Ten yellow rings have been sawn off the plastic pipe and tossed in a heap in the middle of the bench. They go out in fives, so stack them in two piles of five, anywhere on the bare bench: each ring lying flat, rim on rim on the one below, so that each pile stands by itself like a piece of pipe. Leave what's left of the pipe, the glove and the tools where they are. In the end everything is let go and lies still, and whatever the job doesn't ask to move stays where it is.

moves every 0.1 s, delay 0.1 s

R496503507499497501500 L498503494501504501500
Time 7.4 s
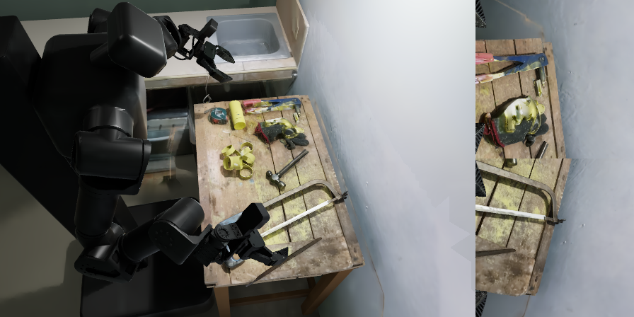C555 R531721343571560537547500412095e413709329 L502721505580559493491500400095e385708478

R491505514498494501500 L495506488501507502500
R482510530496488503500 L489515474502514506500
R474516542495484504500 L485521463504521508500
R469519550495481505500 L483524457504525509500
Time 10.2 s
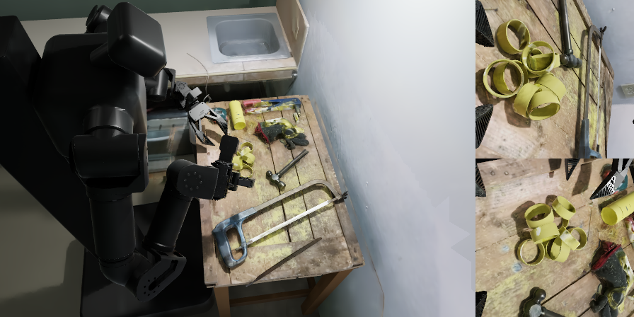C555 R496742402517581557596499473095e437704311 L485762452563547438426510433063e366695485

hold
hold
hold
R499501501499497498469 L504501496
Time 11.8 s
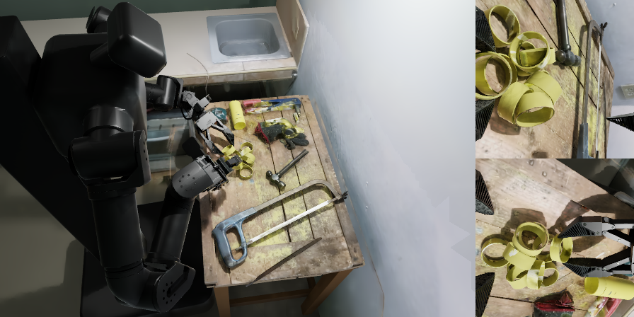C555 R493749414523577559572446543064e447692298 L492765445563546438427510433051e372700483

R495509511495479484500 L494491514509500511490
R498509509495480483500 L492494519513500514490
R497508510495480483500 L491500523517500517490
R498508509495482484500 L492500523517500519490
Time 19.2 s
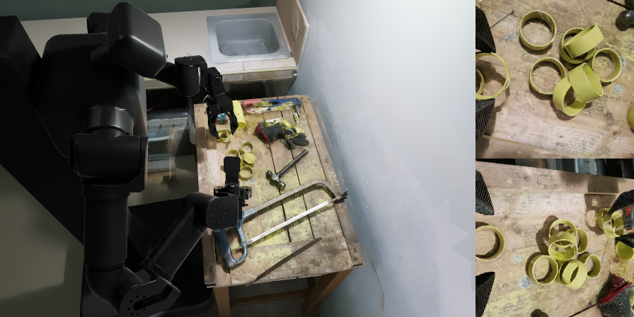C555 R495754397501577564600500499063e436694298 L487760460513596475407503464051e406700506

L493506507506500505490
L496504507504499503490
L499501502
hold
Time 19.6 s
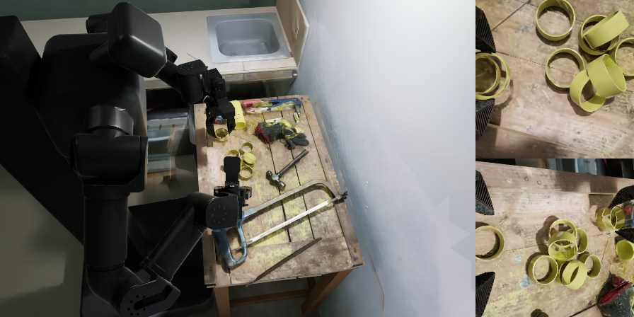C555 R495754397501577564600500499063e436694298 L484762462506598484407500463051e413699508

hold
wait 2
R503503505500501499500 L498502508501500499490
R506505510 L495504514503500499490
R513511523502502499500 L494507513
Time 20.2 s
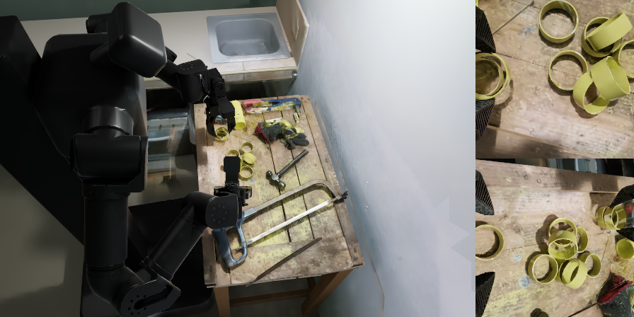C555 R496754398501577564600500499063e437695300 L484762464507599485407501463051e412699509

R521515533502504499500 L497508508
R522515538503504499500 L498508505
R523514540503503498500 L499507502e501498503
R517511529 L499504501e503497503
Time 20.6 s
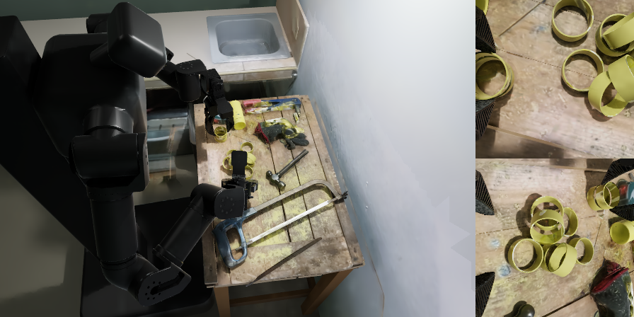C555 R503761410505575566600499493063e441702309 L483765467507599486407502463051e410698510

R511505520501501499500 L500500501
R508501509 L500500501501500500514
R503500504 L500500500501500500513
R502501501 L499500500500500500510
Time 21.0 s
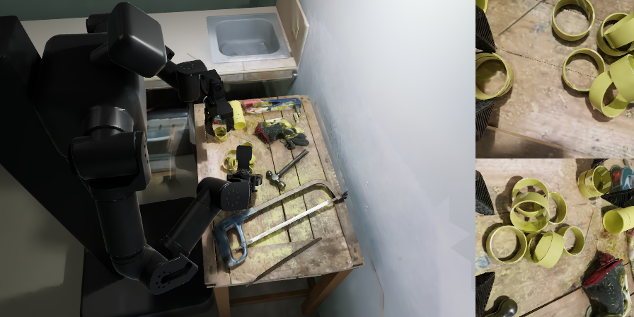C555 R507763416507574566600498492063e444705315 L483766467507599487407502463053e410697510

hold
hold
hold
hold
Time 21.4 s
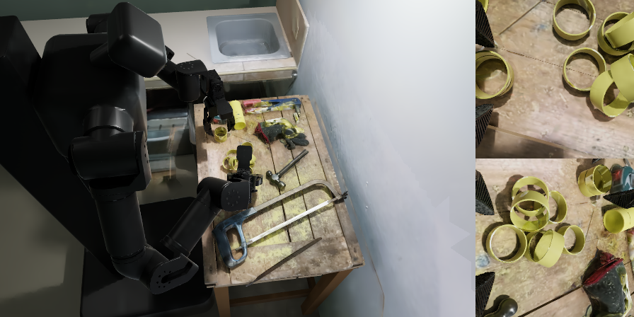C555 R507763417507575566600498492063e444705316 L483766467507599487407502463063e410697511

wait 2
L500493500
L500485500
L501482501493500497500
L501482501486500494500
L499485508482499492500
